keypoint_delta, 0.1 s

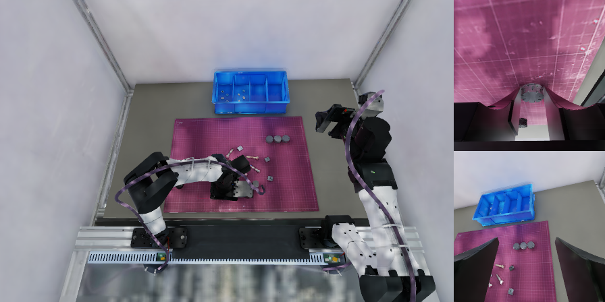R 299 635 464, -6 17 98, 96 28 1, 84. L -82 943 324, -1 100 0, -8 0 -100, 31. Camera 957, -4 88 48, 100 4 0

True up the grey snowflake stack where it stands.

R500500500500500500500500500 L500500500500500504500500495
